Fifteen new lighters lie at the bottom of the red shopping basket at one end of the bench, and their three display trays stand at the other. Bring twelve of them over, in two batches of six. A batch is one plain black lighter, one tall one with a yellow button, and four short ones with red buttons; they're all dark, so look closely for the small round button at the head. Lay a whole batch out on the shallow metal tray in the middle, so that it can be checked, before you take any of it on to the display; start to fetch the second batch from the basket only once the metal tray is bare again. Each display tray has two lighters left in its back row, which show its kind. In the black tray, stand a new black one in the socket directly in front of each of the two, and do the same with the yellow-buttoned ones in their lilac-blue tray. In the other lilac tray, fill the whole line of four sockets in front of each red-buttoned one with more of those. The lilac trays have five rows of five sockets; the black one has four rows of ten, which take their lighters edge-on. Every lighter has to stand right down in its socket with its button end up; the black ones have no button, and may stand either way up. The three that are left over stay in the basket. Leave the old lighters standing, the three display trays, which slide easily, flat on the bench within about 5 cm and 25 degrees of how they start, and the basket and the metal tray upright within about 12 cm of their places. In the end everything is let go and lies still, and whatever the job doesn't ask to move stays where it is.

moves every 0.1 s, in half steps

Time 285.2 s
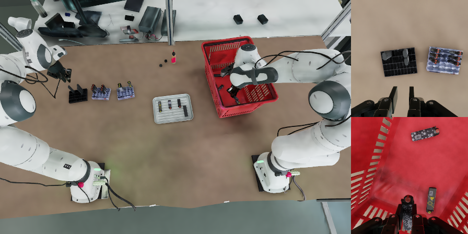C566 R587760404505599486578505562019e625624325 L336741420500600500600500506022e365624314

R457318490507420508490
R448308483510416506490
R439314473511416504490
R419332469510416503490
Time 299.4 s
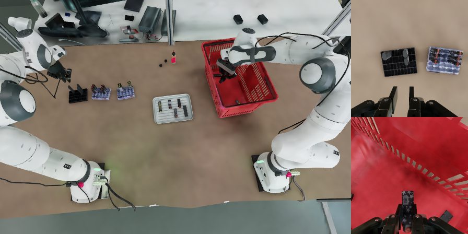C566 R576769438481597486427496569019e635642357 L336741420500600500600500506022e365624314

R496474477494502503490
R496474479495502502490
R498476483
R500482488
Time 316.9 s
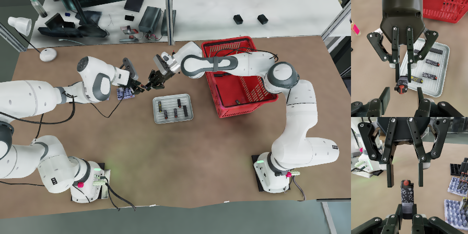C566 R456735401422550462457501590019e614684379 L451727398549584522543499410046e363620295

L504502505
L504504505
L503504502
L502506501
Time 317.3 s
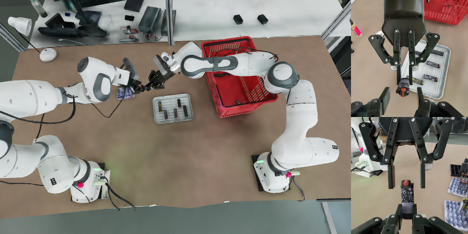C566 R456735401422550462457500590019e614684379 L452727398550584523544499410046e363620296

L500504500
hold
hold
hold
hold
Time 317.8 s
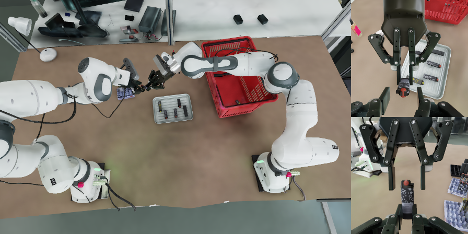C566 R456735401422550462456500590019e614684379 L452727398549584524544500410046e363620296

R499500502 L498498499500500500460
R500500500 L499498497500500500460
L499498497500500500460
L499498497500500500472
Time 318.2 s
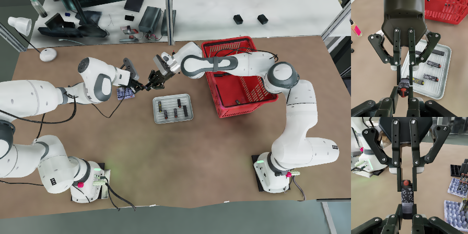C566 R456735401422550462457500590019e614684379 L452727398549584524544500410019e363620296

L499498497500500500481
L499498497500500500481
R500500500500500500514 L499498497500500500481
R500500500500500500514
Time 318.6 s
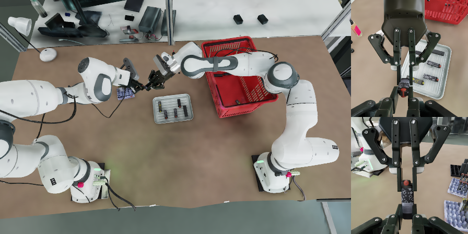C566 R456735401422550462456500590019e614684379 L452727398549584524544500410019e363620296

R516490509500500500514 L449512506494484506490
R532480516500500500506 L400526515490468513490
R558514519521490491500 L356538521487456520490
R583550519544478483500 L334542520484450521490
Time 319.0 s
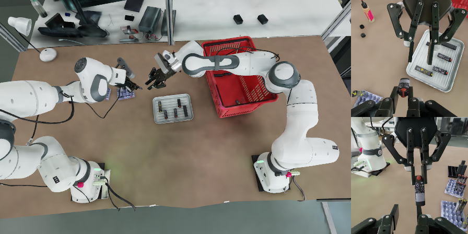C566 R457734403421549463457498590033e616684380 L442731401542587526554499416019e364620295

R603588512561466472500 L330540513484448521490
R614610508572462465500 L331536507482448520490
R622616511573458458500 L333534504481448522490
R625614514575454455500 L333534504481448522490
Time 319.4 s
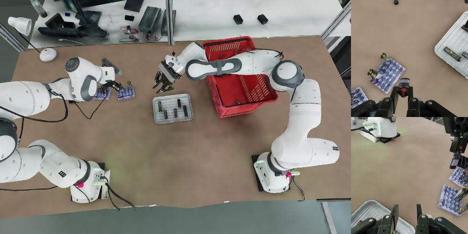C566 R469749405433567468439475575033e619679379 L414739406523593528577500436019e365620292

R629610519572450453500 L334534506483448523490
R630606526570448452500 L333536508483448523490
R623600529565446449500 L334542511482448524490
R618594531563444448500 L334548515481448526490
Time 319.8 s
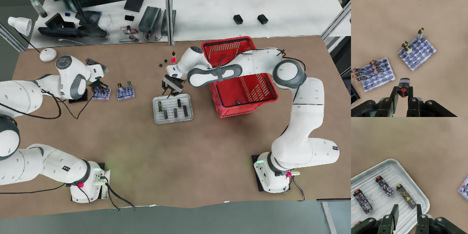C566 R481763405450583475420468551033e619674377 L392743408509596526589503455019e365620291

R610582533560442446500 L337552522479446525490
R604572535558440445500 L340552528479446525490
R598560538552438444500 L359560536479448525490
R589548545550438443500 L376568543481450526490
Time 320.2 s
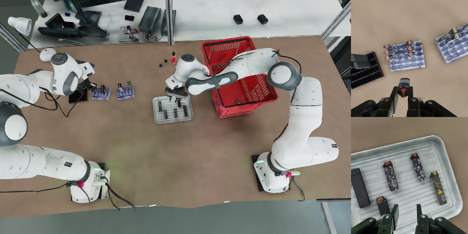C566 R494779404478597485403480511033e611670374 L367750410493598517598511483019e367621300

R575540551541452452500 L411580549484466521490
R562534553534464459500 L437586552490480515490
R551526553527480472500 L459584548491490511490
R545520555521490479500 L472576546495494509490
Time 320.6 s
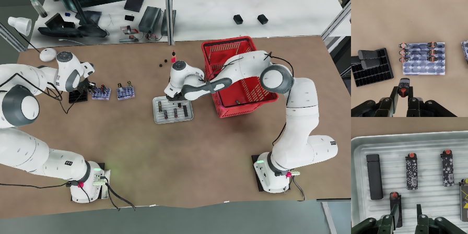C566 R498787404494600493401494490033e605671372 L359761415486598511599514492019e369624315

R539506554518496485500 L480560537498496508490
R534496551516498488500 L484544532499498506490
R528492548515500490500 L486526522501498507490
R526490544515500490500 L485512515502498505490
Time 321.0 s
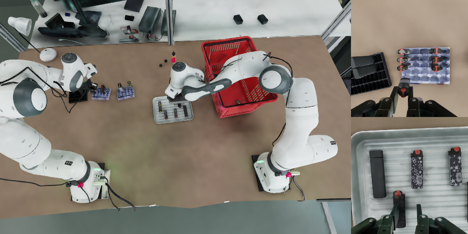C566 R500788405496600494401495489033e604671372 L359768419486598510599515492019e370627323

R526490544515500490500 L485504510
R526490544513500489500 L486502508
R524490536510502490500 L484502507
R516488525508502493500 L485502506
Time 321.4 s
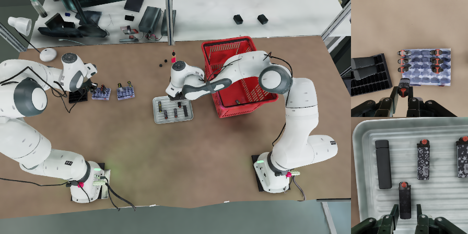C566 R502788410499600498401498488033e604671372 L358768419485598511598516493019e370627323

R509490512506502497500 L488504505
R505492503 L491504504
R505496498 L496506503
R505500496 L499504502
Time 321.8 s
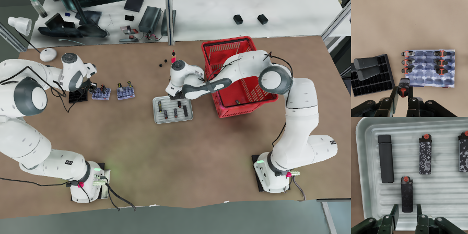C566 R502787411500600500401500488033e604670371 L357768420484598511598517493019e370627324

R504502493
R504502493
R503502495
R504500497
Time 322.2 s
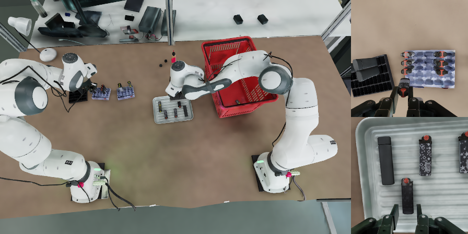C566 R503787411500600500401500489033e603670371 L357768420483598510598517493019e370627324

hold
hold
hold
hold
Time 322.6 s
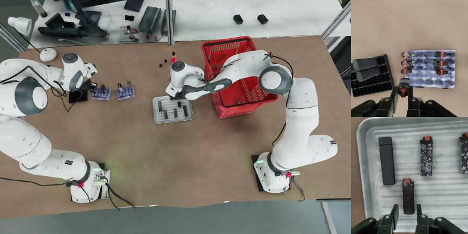C566 R503787411501600500401501489033e604669371 L357768420483598511598517493019e370627324

hold
hold
R497500498
R495500497
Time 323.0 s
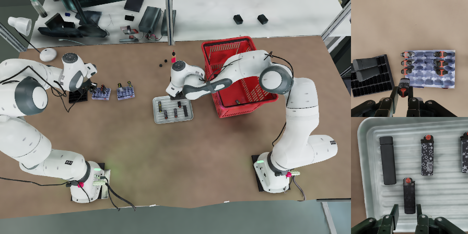C566 R503787411500600500401500489033e604669371 L357768420483598511598517493019e370627324

R495500497
R497500498
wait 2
R497504501 L500504500
R497510501 L501510503
R497514501 L502516505
R497518501 L501522507
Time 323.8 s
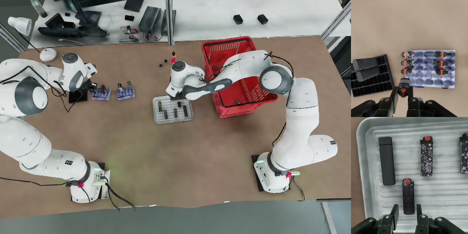C566 R503787410500600500401500489033e604669371 L357769420483598510598517493019e370627325

R497522501 L501528510
R496524503 L500530512
R496524503 L502528513
R494524503 L501526514
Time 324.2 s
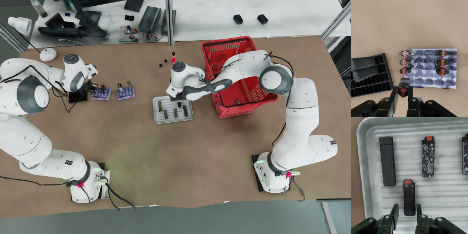C566 R504788410500600501401500488033e604669371 L357771420483598509598517493019e370628326

R492522502 L502524513
R492520502 L502522513
R492520502 L500520512
R492520502 L500518512
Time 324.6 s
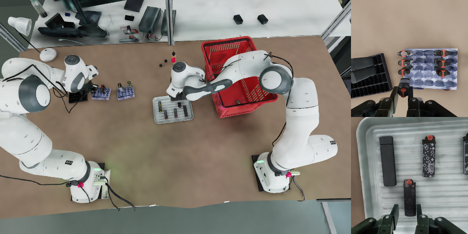C566 R504788410500600501401500488033e604669371 L357773420483598509598517493019e370629327

R492518502 L500518512
R490514501 L500516512
R491508504 L502516513
R490502506 L502514513
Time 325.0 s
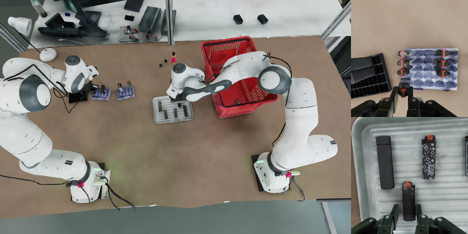C566 R503791410500600500401500489033e604671372 L357773420483598509598517493019e370629328

R494498506 L503514511
R498498503 L505512512
L508512511
L509512512
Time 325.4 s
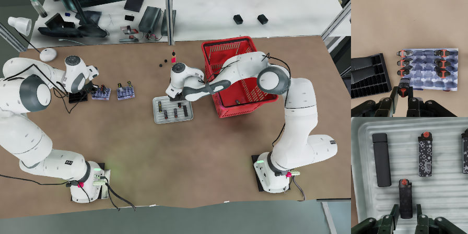C566 R502791411499600500401499489033e603672372 L357774420483598509598518493019e370629328

R504500500 L512512511
R503500499 L514514512
R504498497 L514514512
L512514511
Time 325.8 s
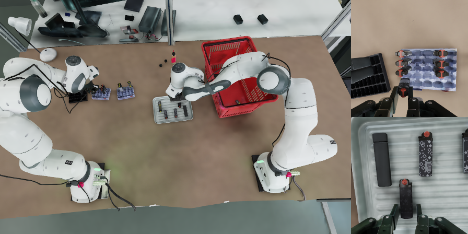C566 R502791411499600500401499489033e603672372 L358774420483598509598518493019e370629328

L509516512
L509516512
L507518513
L507518513
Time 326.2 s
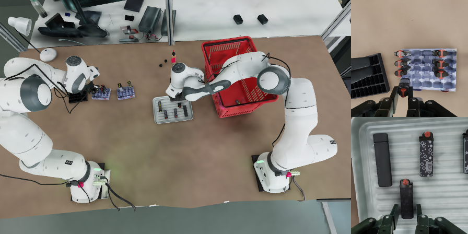C566 R503791411500600500401500489033e603672372 L358774420483598509598517493019e370630329

L507518513
L507514513
L505514512
L505514512
L506514510
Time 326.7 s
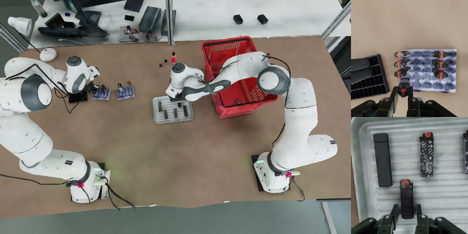C566 R503791411500600500401500489033e603672372 L358775420483598510598517493019e371630329

L506514510
L504514505
L503514502
L500506500
